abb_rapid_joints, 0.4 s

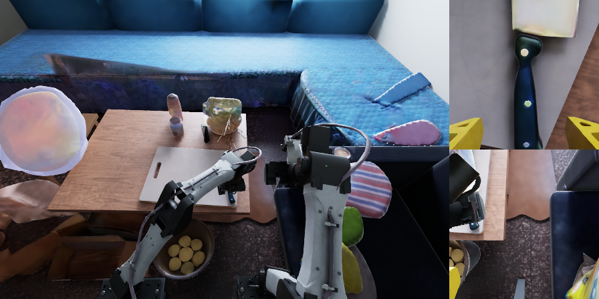R joints -12 76 97 -83 -5 -10, 270 -275 308, 48 -1 -88, -1 -100 1, 94. L joints -46 143 130 -73 -7 -56, 360 -114 40, 14 4 -99, 18 -98 -1, 56. Camera -47 -65 830, 63 -3 -78, -2 -100 2
T_ROB_R: MoveAbsJ [-12.2,75.7,97.4,-83.5,-4.7,-10.2], vmax, fine, tool0;
T_ROB_R: g_MoveTo 94.0;
T_ROB_L: MoveAbsJ [-46.4,142.8,129.6,-73.3,-7.0,-56.3], vmax, fine, tool0;
T_ROB_L: g_MoveTo 56.2;

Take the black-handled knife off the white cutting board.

T_ROB_L: MoveAbsJ [-45.0,145.7,131.4,-72.0,-6.9,-54.7], vmax, fine, tool0;
T_ROB_L: g_MoveTo 48.3;
